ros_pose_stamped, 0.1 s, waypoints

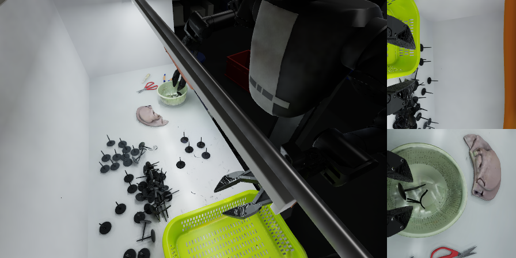R 225 -493 69, 43 4 -90, 12 -99 1, 43. L 382 228 207, 95 -16 -27, -17 -99 -1, 56. Camera 531 371 700, -29 -61 -74, -90 43 0
right_pose: {position: {x: 0.2249, y: -0.4927, z: 0.0692}, orientation: {x: -0.973, y: -0.060, z: -0.222, w: 0.008}}
right_gripper: {position: 0.0430}
left_pose: {position: {x: 0.3824, y: 0.2282, z: 0.2072}, orientation: {x: 0.794, y: -0.068, z: 0.603, w: 0.047}}
left_gripper: {position: 0.0560}

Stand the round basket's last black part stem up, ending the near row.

right_pose: {position: {x: 0.2302, y: -0.4863, z: 0.0572}, orientation: {x: -0.976, y: -0.089, z: -0.196, w: 0.005}}
right_gripper: {position: 0.0282}
left_pose: {position: {x: 0.3820, y: 0.2275, z: 0.2071}, orientation: {x: 0.795, y: -0.069, z: 0.601, w: 0.049}}
left_gripper: {position: 0.0558}
